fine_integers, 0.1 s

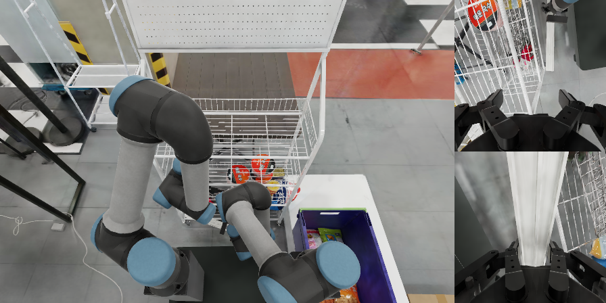R 318 5 241, 25 -5 -97, 92 -29 26, 38. L 384 226 773, 20 7 -98, -96 22 -18, 85. Camera -112 37 1817, 54 2 -84, 1 -100 -1
31814,480,24065,23691,17368,2552,3835,38383,22618,77350,-18428,22868,-1103,8495

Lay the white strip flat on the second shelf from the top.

32388,408,31802,23349,18023,2628,19,38373,22622,77350,-18425,22870,-1097,8496
